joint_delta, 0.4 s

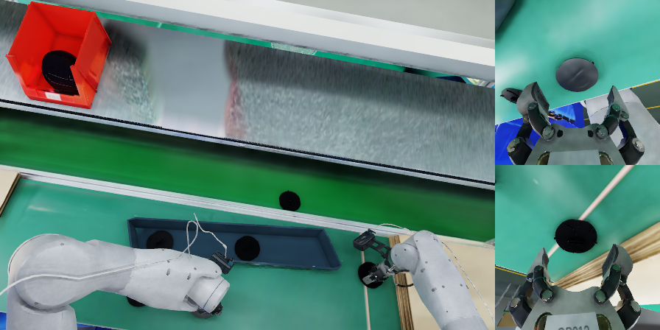R joints 46 -31 -71 -79 11 -33 65, 413 -499 38, 0 0 -100, 62 -79 0, 104. L joints 150 76 -142 -117 -62 38 -34, 279 52 40, 1 0 -100, -49 -87 -1, 113. Camera 148 24 1016, 54 -6 -84, 7 -99 11

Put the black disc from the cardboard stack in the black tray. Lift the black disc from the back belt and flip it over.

R468502501499481507466501 L537510515512509494531501
